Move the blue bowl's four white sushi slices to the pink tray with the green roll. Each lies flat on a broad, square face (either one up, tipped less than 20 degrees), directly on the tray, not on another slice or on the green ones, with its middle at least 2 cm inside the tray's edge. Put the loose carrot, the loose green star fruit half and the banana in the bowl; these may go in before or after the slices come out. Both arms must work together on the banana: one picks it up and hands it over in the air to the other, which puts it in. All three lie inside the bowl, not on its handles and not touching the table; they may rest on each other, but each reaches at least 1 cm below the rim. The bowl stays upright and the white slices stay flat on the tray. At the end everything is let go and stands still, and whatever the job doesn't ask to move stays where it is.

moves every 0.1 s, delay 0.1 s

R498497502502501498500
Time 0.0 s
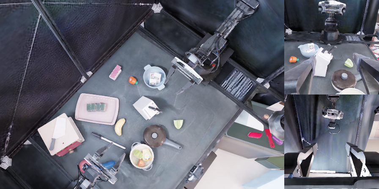C574 R531752323433496426574502433058 L478757263563500577577491437059

R496495504504502496500
R491491506507503493500
R488490507510505490500
R486492509512505488495
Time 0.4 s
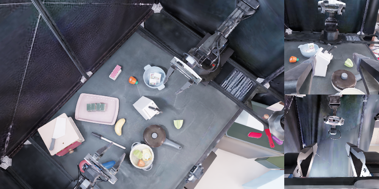C574 R529754325431510428572501431058 L478757263563500577577491437059

R486494509513505487495
R486494508513504485495
R486493508512504484500
R487492509512503484500
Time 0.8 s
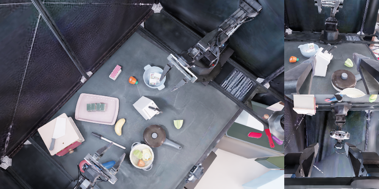C574 R525755328432535436569501427052 L478757263563500577577491437059

R488492509512503485500
R488492509512502485500
R488491508513501485500
R488490508513500485494
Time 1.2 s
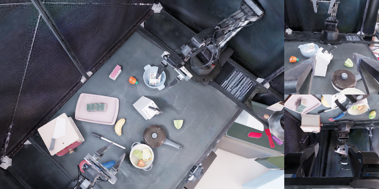C574 R521755331440559446567500426052 L478757263563500577577491437059

R489492509513498485494
R489491508513496486500
R490490508513495487500
R491491507513494487500
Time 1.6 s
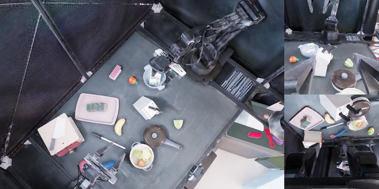C574 R517755334456579457569499428047 L478757263563500577577491437059

R492491507513493488500
R494495509513491489500
R495500510513491489500
R497506513513491490500
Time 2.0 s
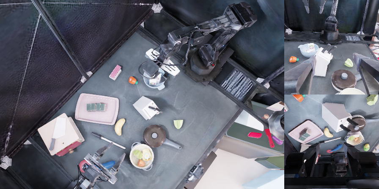C574 R515757337475591468576498435047 L478757263563500577577491437059

R499512515514491490500
R501518516514491491500
R503524518515491491500
R506528519515490491500
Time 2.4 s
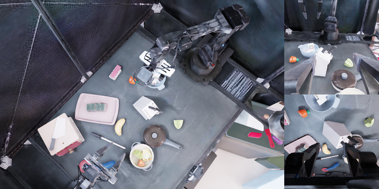C574 R515765342491598484583498444047 L478757263563500577577491437059

R508531520515491491500
R508522513510493494500
R508522513510493495500
R508526516511492495500
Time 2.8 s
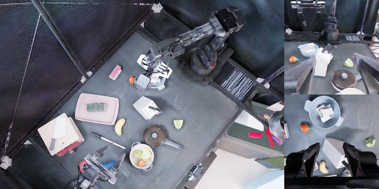C574 R516775348502600499587498450047 L478757263563500577577491437059

R508525515510493495500
R507526515510493496500
R508530516511493496500
R509531515511492496500
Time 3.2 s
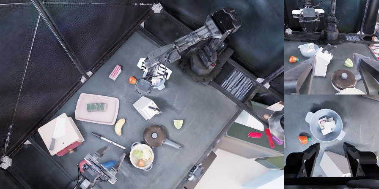C574 R518787354509599514590498457047 L478757263563500577577491437059

R508529515510493496500
R506526514509493497500
R506522512508494497500
R505517509506495498500
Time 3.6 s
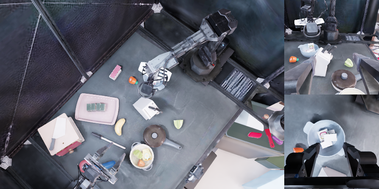C574 R521797359513596526593498463047 L478757263563500577577491437059

R504513508505496499500
R504510506504497499500
R504508505503497499500
R503503503
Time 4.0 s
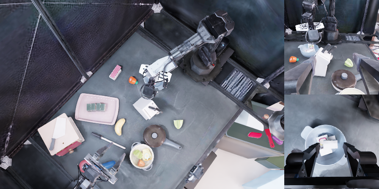C574 R522802362514594532594497466047 L478757263563500577577491437059

R502499501
R501497499
R501497500
R501497500
R502496500
R501497500
R501496499
R500497500
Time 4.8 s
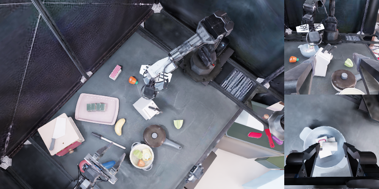C574 R522803362514593533594497467047 L478757263563500577577491437059

R500501500
R500505500
R500507499
R500509500
